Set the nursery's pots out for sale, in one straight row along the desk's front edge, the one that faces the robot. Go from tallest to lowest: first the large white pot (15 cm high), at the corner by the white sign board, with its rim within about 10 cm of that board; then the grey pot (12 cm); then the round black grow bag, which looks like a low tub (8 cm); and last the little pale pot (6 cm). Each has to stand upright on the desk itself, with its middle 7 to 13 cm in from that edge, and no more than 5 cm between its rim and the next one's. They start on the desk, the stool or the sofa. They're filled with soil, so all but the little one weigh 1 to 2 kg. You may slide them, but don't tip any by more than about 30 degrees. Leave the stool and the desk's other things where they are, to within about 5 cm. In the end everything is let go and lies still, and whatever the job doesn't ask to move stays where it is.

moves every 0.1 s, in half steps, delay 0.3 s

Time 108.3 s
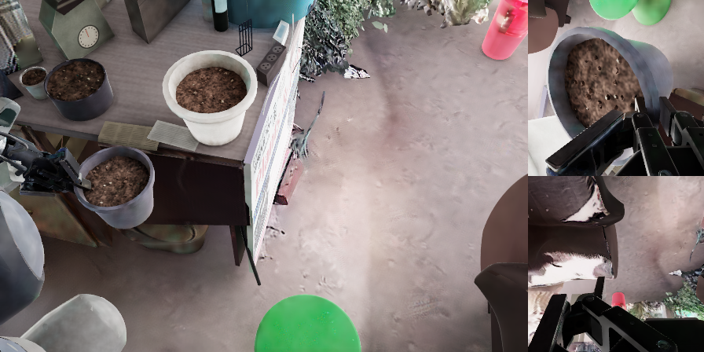C558 R628635279519587546408499539088e556595146 L411681361556582509420557479019e435567270

L451456631514486499490
L450456651514482499490
L459456639514486499490
L472460647514488499490
L483464653516488496490
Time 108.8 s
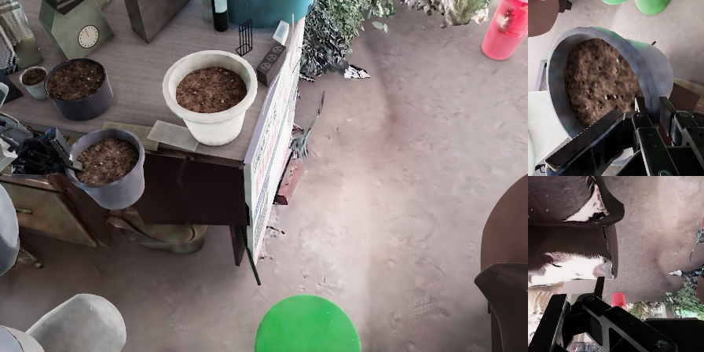C558 R628635279519587546408499539088e556595146 L406680370556582512422557474019e429568276

L488466664516486498490
L486464643516488498490
L484460623516490496490
L488462627516488496490
L492462641516486498490
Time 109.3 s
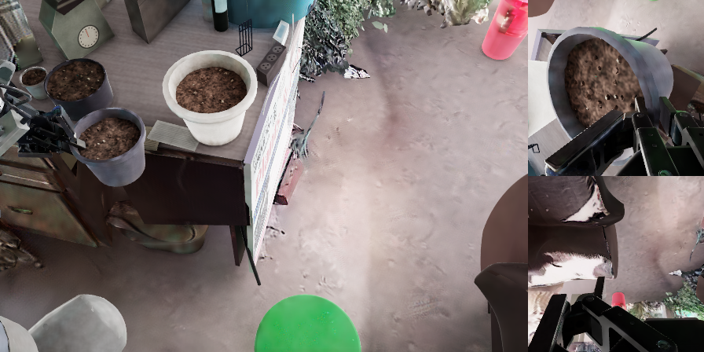C558 R628635279519587546408499539088e556595146 L406681384554583514423556469019e423569282

L496464652516486498490
L503466665516486498490
L498466641516490496490
L496468641516490496490
L488466621516492498490
